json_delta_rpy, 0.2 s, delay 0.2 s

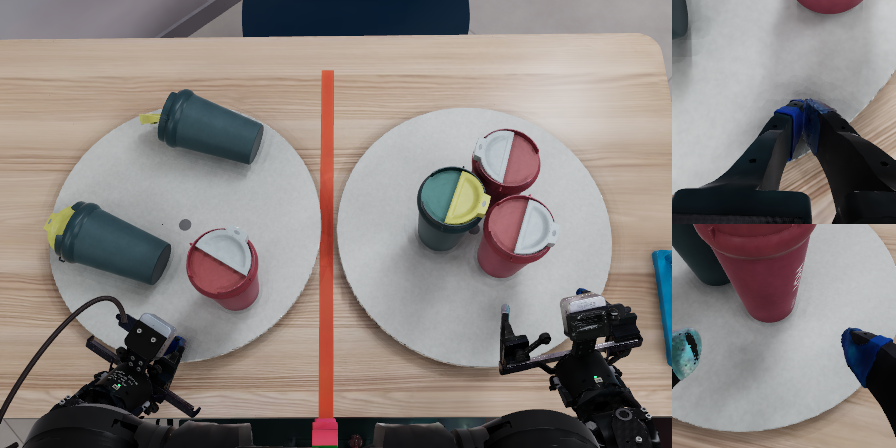R 219 -267 115, 84 19 -50, 21 -98 -1, 90. L 176 198 36, 62 -37 -70, -51 -86 -1, 0. Camera 16 -22 964, 34 2 -94, 2 -100 -1

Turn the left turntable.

{"right": {"grip": 1.00}, "left": {"position": {"x": 11.1, "y": -5.1, "z": 12.2}, "rotation": {"roll": -2.0, "pitch": -2.9, "yaw": 0.4}}}
